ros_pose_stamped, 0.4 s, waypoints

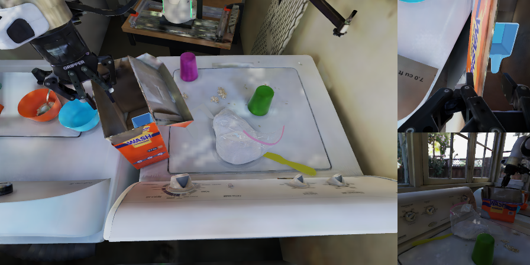R 736 51 198, 15 18 -97, -63 77 4, 41. Camera 943 335 555, -45 -10 -89, -24 97 1
pose: {position: {x: 0.7356, y: 0.0506, z: 0.1985}, orientation: {x: -0.333, y: 0.936, z: 0.058, w: 0.101}}
gripper: {position: 0.0405}

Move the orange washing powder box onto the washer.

pose: {position: {x: 0.7453, y: 0.0501, z: 0.1917}, orientation: {x: -0.325, y: 0.940, z: 0.046, w: 0.097}}
gripper: {position: 0.0404}
